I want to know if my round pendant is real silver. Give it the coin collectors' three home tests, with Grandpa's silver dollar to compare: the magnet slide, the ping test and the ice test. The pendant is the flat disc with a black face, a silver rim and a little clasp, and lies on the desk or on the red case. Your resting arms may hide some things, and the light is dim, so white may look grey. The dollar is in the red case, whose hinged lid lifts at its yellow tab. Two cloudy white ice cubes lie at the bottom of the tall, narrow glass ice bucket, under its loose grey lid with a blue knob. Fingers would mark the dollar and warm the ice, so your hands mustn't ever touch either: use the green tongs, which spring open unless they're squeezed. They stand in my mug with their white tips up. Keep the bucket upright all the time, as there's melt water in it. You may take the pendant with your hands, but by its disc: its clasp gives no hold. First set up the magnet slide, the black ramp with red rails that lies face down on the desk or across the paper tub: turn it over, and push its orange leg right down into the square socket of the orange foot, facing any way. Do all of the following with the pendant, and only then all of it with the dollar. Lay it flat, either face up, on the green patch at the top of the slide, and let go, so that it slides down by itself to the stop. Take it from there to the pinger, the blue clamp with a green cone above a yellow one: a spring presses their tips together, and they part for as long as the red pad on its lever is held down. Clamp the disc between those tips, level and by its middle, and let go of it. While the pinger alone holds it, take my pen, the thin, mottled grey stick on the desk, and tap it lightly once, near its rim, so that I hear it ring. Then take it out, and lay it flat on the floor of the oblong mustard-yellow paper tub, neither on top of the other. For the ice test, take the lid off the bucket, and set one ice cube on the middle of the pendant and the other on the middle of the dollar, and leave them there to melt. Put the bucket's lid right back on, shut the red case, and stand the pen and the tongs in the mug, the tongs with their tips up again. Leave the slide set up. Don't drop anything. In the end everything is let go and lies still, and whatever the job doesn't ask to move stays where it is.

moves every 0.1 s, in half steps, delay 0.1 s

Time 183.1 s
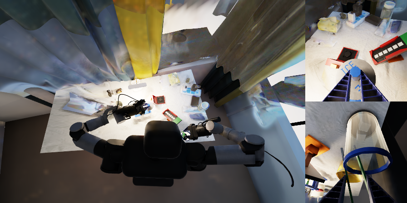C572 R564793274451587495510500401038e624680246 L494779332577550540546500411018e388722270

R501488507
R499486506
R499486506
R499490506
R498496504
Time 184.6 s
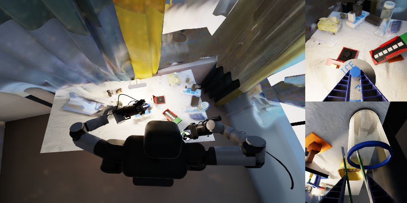C572 R564790275451587495510501401038e624678244 L494779332577550540546500411018e388722270

hold
R500490500
R501480498
R500476496
R500476496
R499474497
R499474497
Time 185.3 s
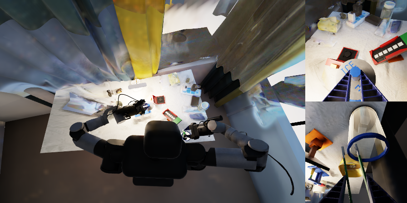C572 R564785275451587496510501401038e623676240 L494779332577550540546500411018e388722270

R499474497
R500474496
R499472497e492478488
R499470497e491478490
R501472494
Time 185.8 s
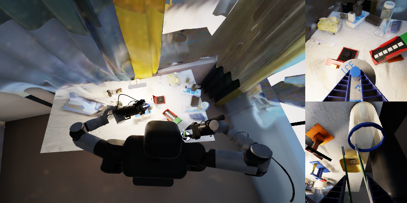C572 R564778274451587496510501401038e622672235 L494779332577550540546500411018e388722270

R500474496
R499484497
R499496497
hold
hold
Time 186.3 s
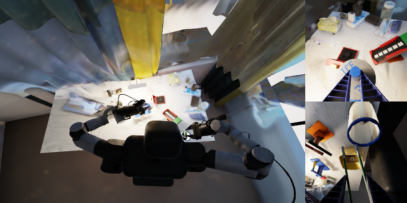C572 R564774274451587496510501401038e621670233 L494779332577550540546500411018e388722270

hold
R517498512494502504500
R533498525489500506500
R545502537491500505500
R545500537491500507500
R548500536491500507500
R547500538491500507500
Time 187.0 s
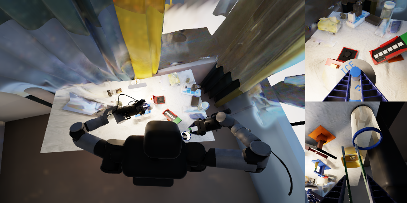C572 R572773280446583488511493401038e623674240 L494779332577550540546500411018e388722270

R543508536489500506500
R543516536490500509500
R535532526491500507500
R530548517489500504500
R516554509491500505500
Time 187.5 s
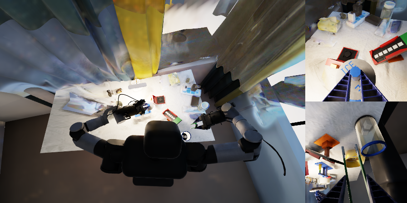C572 R581777288440578480514485402038e623683253 L494779332577550540546500411018e388722270

R512558507494502504500
R510558502494500504500
R510556502495500502500
R508552501495500502500
R504546500
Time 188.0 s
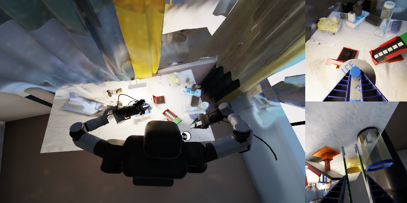C572 R584792289438574476515481403038e621695263 L494779332577550540546500411018e388722270

R504528500
R504524500
R502526501
R500526500
R503516499e500518496
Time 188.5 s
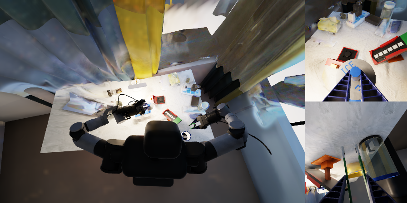C572 R584799289437574475515480403038e620702267 L494779332577550540546500411018e388722270

R503512499e501516494
R499512502
R500514500
R502514501
R502514501
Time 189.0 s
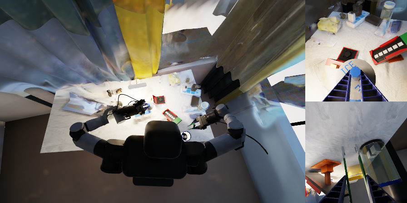C572 R584803289437574475515479403038e619705267 L494779332577550540546500411018e388722270

R500512500
R500506500
hold
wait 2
R499506502
R500512500
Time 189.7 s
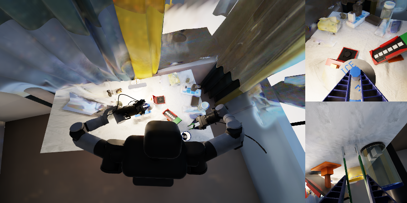C572 R584805289437574475515479403038e619707267 L494779332577550540546500411018e388722270

R500510500
R502510501
R500510500
R500508500
R500506500
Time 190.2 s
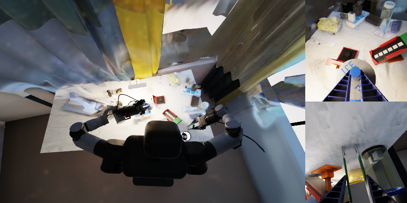C572 R584807289437574475515479403038e618709268 L494779332577550540546500411018e388722270

R500504500
R500504500
hold
hold
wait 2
R503502499500500500514
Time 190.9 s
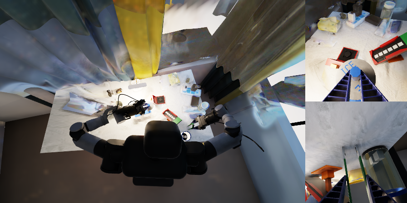C572 R584808289437574475515479403037e618710268 L494779332577550540546500411018e388722270

hold
R500500500500500500496
R500498500500500500490
R498498499500500500493
hold
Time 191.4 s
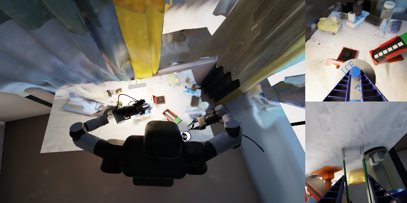C572 R584808289437574475515480403043e618710268 L494779332577550540546500411018e388722270

hold
hold
R500498500500500500504
hold
hold
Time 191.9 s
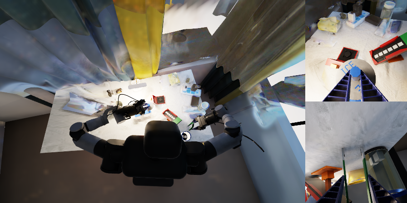C572 R584808289437574475515480403045e618710268 L494779332577550540546500411018e388722270

hold
hold
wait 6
R500500500500500500510
R500500500500500500510
R500500500500500500505
